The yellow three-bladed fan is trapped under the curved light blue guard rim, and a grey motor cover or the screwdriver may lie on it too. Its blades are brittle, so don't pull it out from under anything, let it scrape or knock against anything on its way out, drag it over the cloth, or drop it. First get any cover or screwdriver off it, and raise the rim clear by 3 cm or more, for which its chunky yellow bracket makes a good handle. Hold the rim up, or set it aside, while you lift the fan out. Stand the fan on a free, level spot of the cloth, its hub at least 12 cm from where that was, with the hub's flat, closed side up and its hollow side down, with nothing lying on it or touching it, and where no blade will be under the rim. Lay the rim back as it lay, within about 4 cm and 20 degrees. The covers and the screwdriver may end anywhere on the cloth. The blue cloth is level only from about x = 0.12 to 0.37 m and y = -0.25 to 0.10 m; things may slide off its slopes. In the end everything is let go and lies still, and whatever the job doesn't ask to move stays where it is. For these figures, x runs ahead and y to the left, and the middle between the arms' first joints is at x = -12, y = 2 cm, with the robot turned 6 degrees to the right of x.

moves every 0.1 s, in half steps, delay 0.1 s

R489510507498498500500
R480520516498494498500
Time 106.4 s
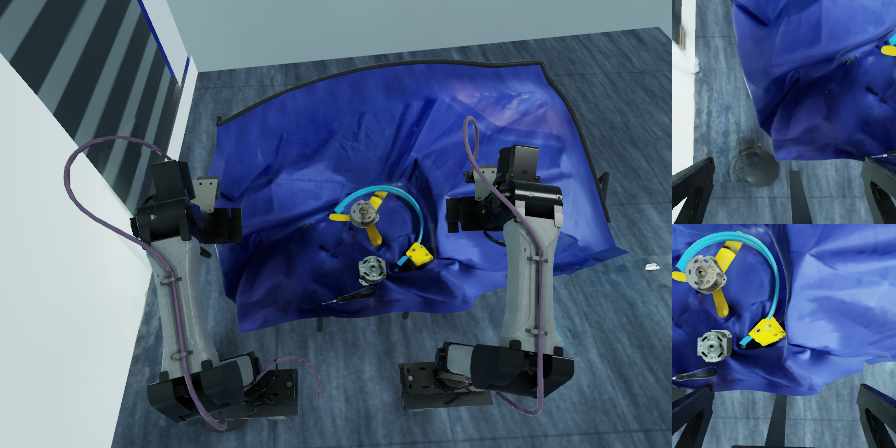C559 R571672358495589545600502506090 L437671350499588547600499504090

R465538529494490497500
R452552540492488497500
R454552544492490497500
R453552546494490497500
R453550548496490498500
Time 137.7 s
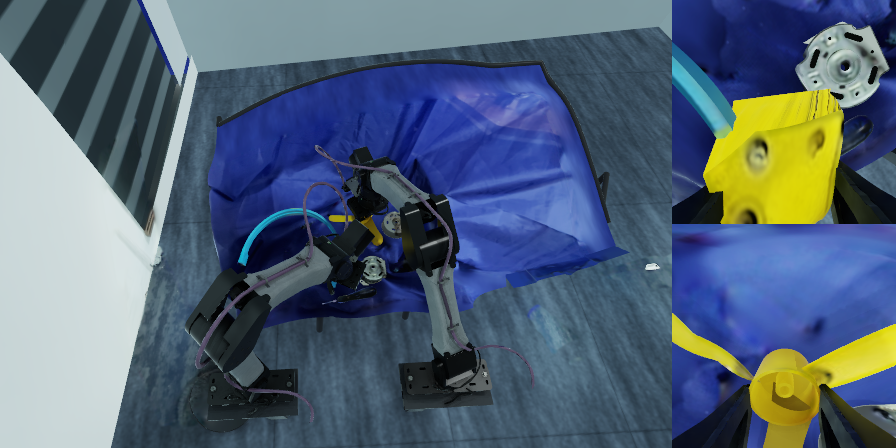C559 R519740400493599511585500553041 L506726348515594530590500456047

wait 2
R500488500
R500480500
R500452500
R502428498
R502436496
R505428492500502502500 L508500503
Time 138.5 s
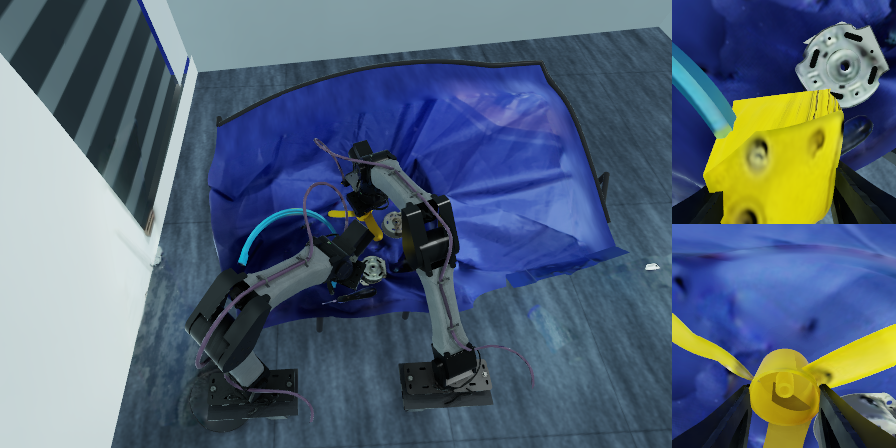C559 R519734402492599512585500553041 L506726348515594530590500456047

R507420487500504504500 L516500505500504500500
R507410489499504506500 L520500506
R509396495505510515500 L548496519502514500500
R515390495506516521500 L575488531502520498500
R517414492504516518500 L578484529504522496500
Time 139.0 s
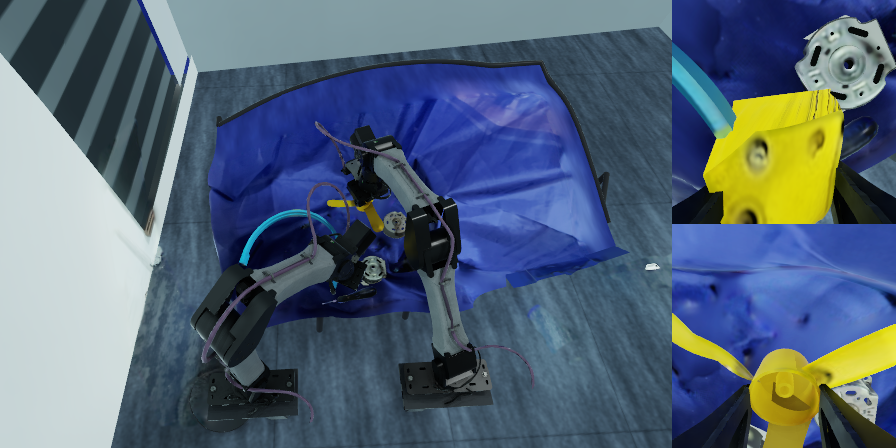C559 R519721402489599513585502552041 L508728349513595528589501455047

R517420494506518523500 L580484524502524496500
R513426495508518525500 L579488519502526498500
R511426495507520529500 L590490527502528500500
R515426495507520531500 L594492525500532500500
R512428497507520533500 L592492523500532500500
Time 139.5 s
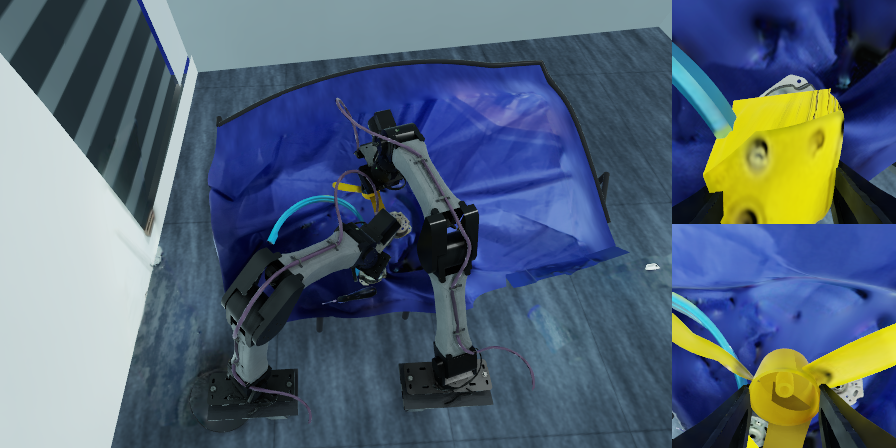C559 R523706402479596519590511543041 L524727356519594527582500443047

R510430499507518533500 L588492520500532502500
R508430501509518533500 L589494518500532502500
R506428503511516533500 L591494517498534502500
R506426505511516531500 L587496516498532502500
R503432506511514529500 L583508514498532504500
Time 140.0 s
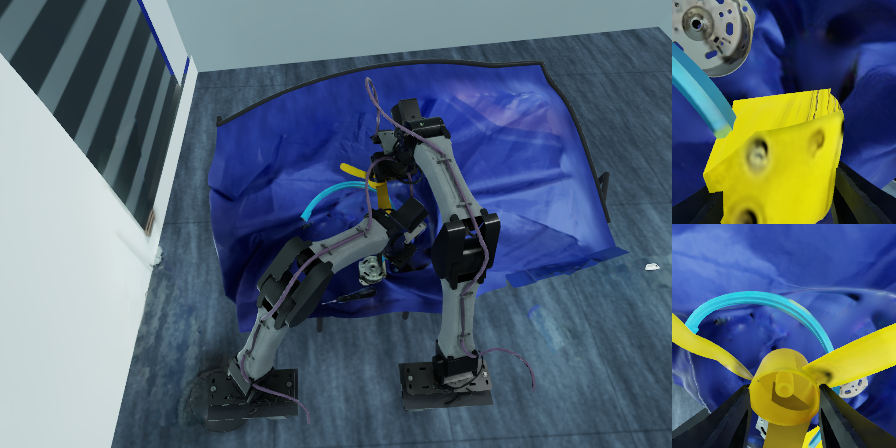C559 R527694402466590526591525532041 L542727363524594524571500429047

R503438506512512527500 L579522511498532504500
R499450506510508523500 L560524502496526504500
R495462506508506517500 L539540494496520504500
R493474505507502511500 L523542488498514504500
R493482505507502509500 L521542492498512502500
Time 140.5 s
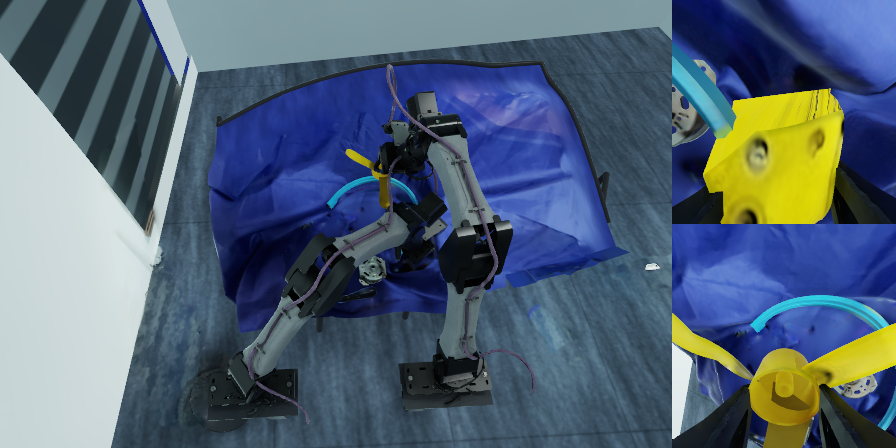C559 R529686402458585531590534527041 L553732367526595520561500421047

R493482505507500507500 L523538494500510498500
R495482506507500507500 L523534494500508498500
R495482506507500507500 L521530494502506496500
R498484504508500505500 L519528494500506498500
R498490502506500505500 L515528491
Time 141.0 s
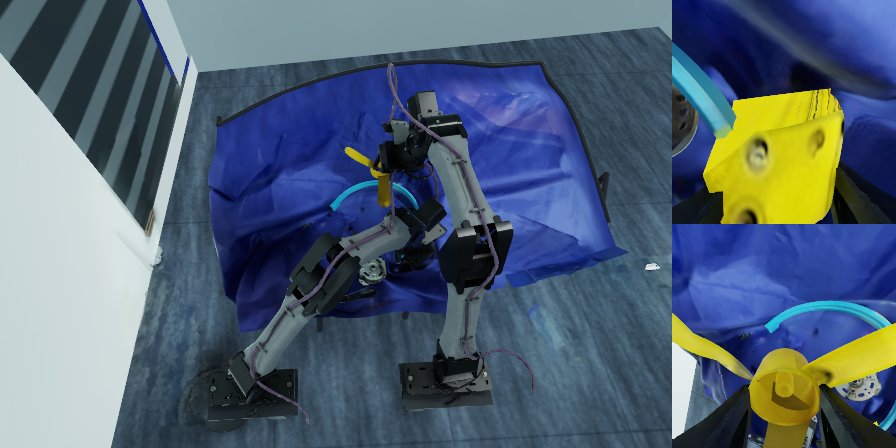C559 R528685402456584533589536527041 L555738367526595519559500419047

R500496502 L513528491
L513524491
R502506502 L513524491
R500506500 L513524491
R500506500 L513522491
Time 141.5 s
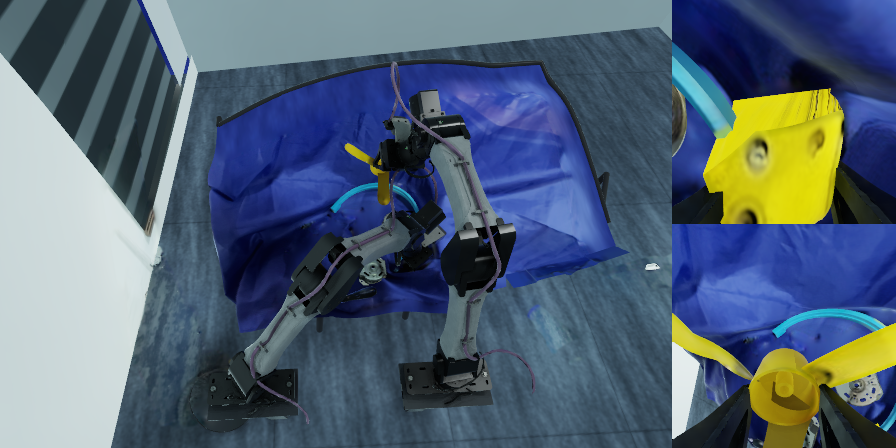C559 R528683403455582535589537528041 L555742367526595519558500419047

R500504500 L511516489
R500504500 L511512489
L511512489
L511510489
L511510489
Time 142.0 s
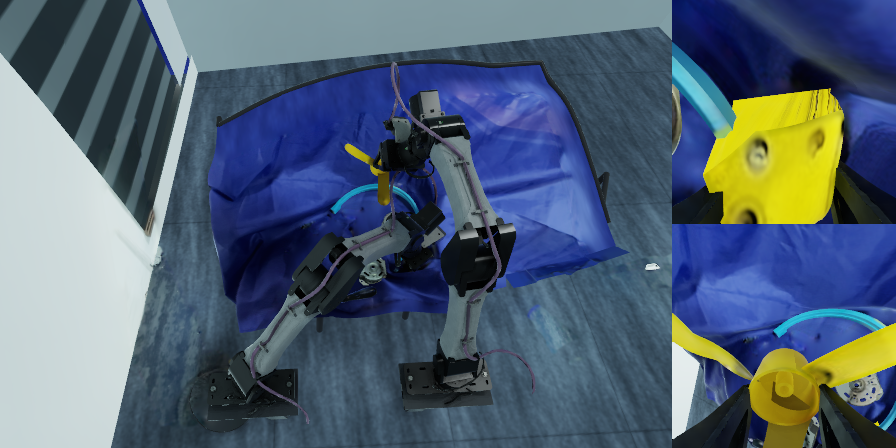C559 R528683403455582535589537528041 L555743367526595519558500419047

L509510491
L507508493
L502504498
hold
hold
